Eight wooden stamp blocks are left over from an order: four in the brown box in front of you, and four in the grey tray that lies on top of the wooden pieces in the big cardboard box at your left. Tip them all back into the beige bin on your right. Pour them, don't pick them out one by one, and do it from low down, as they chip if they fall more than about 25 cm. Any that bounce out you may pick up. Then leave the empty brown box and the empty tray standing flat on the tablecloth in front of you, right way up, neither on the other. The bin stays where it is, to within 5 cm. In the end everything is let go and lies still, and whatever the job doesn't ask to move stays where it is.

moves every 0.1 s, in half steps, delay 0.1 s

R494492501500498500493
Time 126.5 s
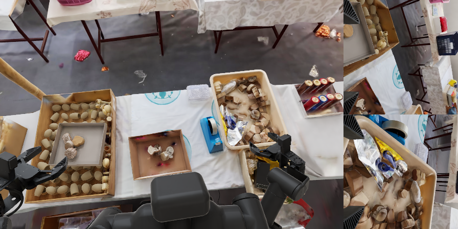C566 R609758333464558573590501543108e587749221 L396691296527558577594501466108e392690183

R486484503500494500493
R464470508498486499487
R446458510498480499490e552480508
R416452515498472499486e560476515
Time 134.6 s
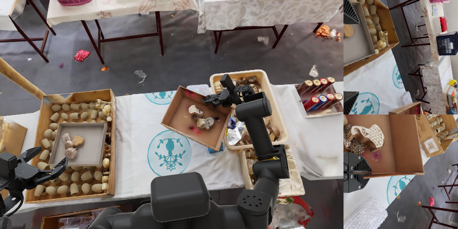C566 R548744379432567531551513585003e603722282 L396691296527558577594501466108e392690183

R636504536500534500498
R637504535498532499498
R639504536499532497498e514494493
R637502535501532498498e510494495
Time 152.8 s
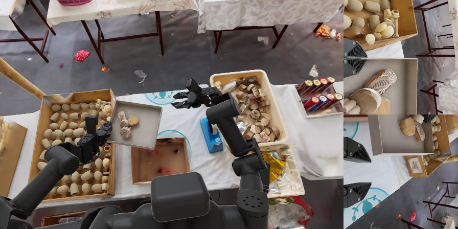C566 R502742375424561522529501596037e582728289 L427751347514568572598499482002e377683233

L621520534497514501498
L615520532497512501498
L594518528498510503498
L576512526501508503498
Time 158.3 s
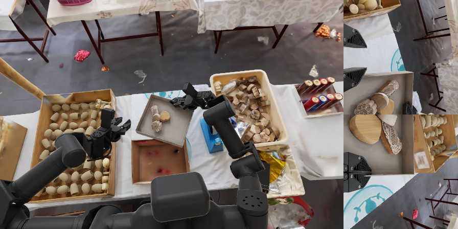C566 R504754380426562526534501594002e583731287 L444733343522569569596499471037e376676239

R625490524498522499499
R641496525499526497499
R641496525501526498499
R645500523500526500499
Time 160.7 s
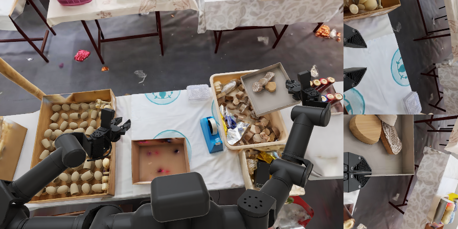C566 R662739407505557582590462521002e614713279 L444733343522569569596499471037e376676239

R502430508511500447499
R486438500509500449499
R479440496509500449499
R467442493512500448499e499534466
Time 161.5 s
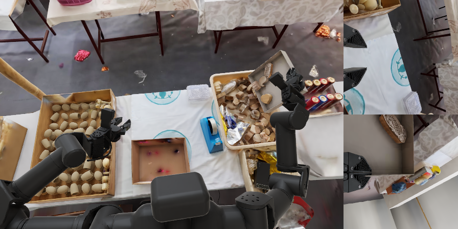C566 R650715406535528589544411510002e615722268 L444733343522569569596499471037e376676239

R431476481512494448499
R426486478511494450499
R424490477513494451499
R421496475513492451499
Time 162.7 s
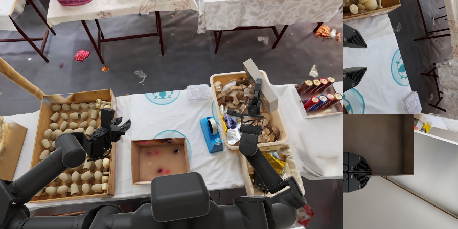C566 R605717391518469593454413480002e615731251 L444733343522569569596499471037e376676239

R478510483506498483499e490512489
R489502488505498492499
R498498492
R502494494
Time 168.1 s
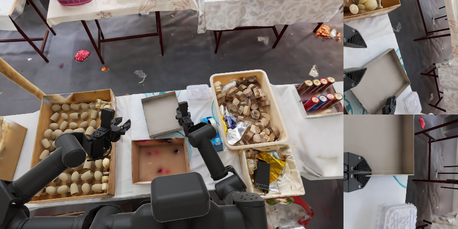C566 R512792388480563575596499526002e563747267 L444733343522569569596499471037e376676239

R491500496
R492500497
R494498498
hold
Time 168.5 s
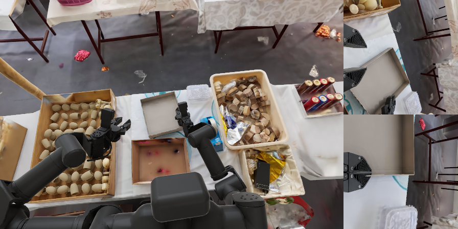C566 R511793387479563575596500527002e563747267 L444733343522569569596499471037e376676239

hold
hold
R500496500502500501537
R500496500502500501537
R505494496499500497530
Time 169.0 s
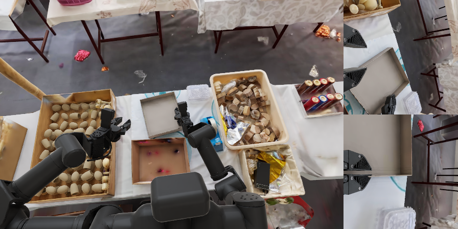C566 R510791388478562576596501528026e564747267 L444733343522569569596499471037e376676239

R507488493499500497512e530494512
R508458491e539492513
R515436491
R523412484
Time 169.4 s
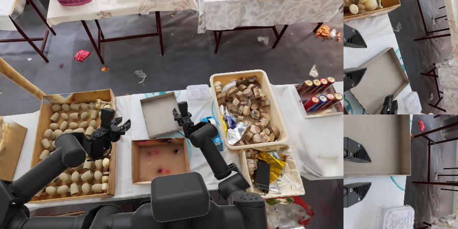C566 R511785385478563575596500528037e568746268 L444733343522569569596499471037e376676239

R538402479
R549416480e536494504
R550434482e542492506
R546458492
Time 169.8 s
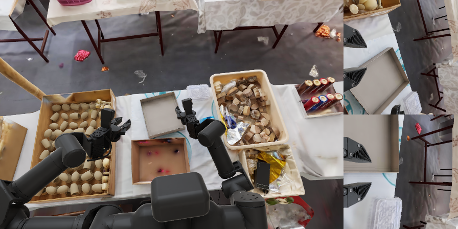C566 R517769380478563575596500528037e572746269 L444733343522569569596499471037e376676239

R530470498
R516488498
R510496499e516494505
R507502500e516494505
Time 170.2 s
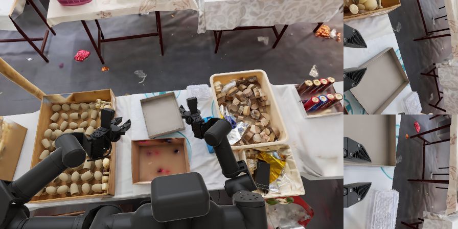C566 R520764379478562575596501528037e575745269 L444733343522569569596499471037e376676239

R508502503
R503502502
R503502502
hold
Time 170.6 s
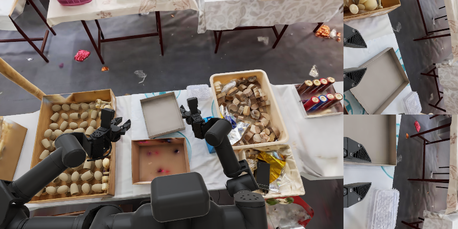C566 R521765379478562575596500528037e576745269 L444733343522569569596499471037e376676239

hold
hold
hold
hold
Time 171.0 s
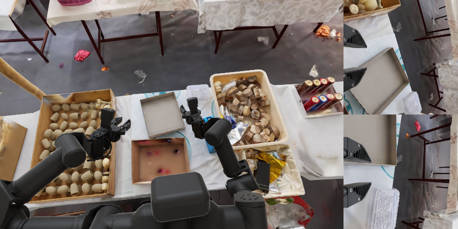C566 R521765379479562575596500528037e576745269 L444733343522569569596499471037e376676239

hold
hold
hold
hold
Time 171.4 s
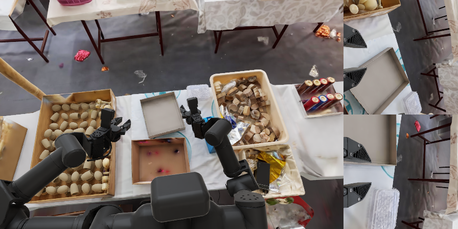C566 R521765379479562575596500528037e576745269 L444733343522569569596499471037e376676239

hold
hold
hold
hold
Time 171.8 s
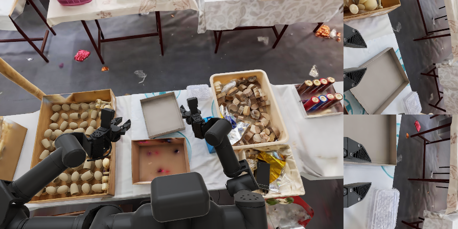C566 R521765379479562575596500528037e576745269 L444733343522569569596499471037e376676239

done
